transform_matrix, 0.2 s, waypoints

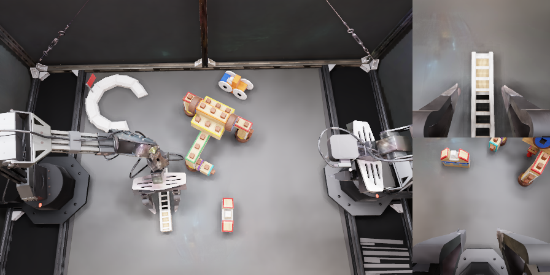R 0 -293 241, 0 44 -90, 100 2 1, 40. L -70 127 37, -59 -7 -81, -9 100 -1, 55. Camera -146 0 925, 31 0 -95, -3 -100 -1
right matrix: -0.016 1.000 -0.002 0.000 0.896 0.015 0.444 -0.293 0.444 0.006 -0.896 0.241; gripper: 0.040
left matrix: -0.805 -0.095 -0.586 -0.070 -0.069 0.995 -0.066 0.127 0.589 -0.013 -0.808 0.037; gripper: 0.055

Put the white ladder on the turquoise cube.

right matrix: 0.002 1.000 0.006 0.002 0.914 -0.004 0.405 -0.290 0.405 0.005 -0.914 0.231
left matrix: -0.805 -0.085 -0.587 -0.078 -0.056 0.996 -0.069 0.130 0.590 -0.023 -0.807 0.032; gripper: 0.056
